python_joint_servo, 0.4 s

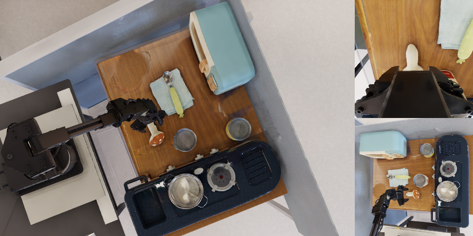R joints 5 9 30 -15 51 -80, 282 -6 70, 2 -20 -98, 100 7 1, 46. Camera 329 -81 1008, 3 7 -100, 94 -35 1
arm.servo_j([0.084, 0.151, 0.525, -0.257, 0.892, -1.396])
arm.gripper.move(0.046)

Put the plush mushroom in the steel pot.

arm.servo_j([0.064, 0.257, 0.573, -0.310, 0.751, -1.366])
